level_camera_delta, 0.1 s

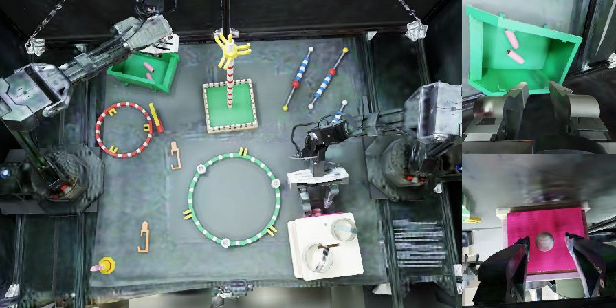R 236 985 68, 8 64 -76, 100 0 10, 42. L -244 920 486, -41 87 25, -91 -42 -5, 25. Camera 1052, 0 98 21, 100 0 0

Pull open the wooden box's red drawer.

R501504494500499500502 L500500500500500500501
